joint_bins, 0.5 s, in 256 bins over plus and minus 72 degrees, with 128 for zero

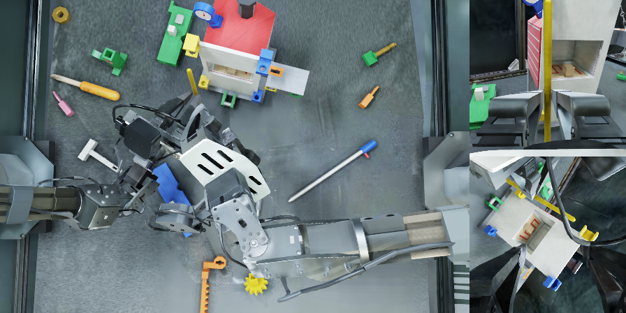R joints 10 20 -7 -54 73 -17, 90 34 218, 74 27 -62, 42 53 74, 59. L joints -6 22 47 113 74 -165, 157 81 108, 84 -54 -12, -53 -84 7, 7. Camera 2 -2 719, 8 1 -100, -1 -100 -1

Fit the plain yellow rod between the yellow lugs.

128 128 128 128 128 128 252 131 128 128 131 127 128 0
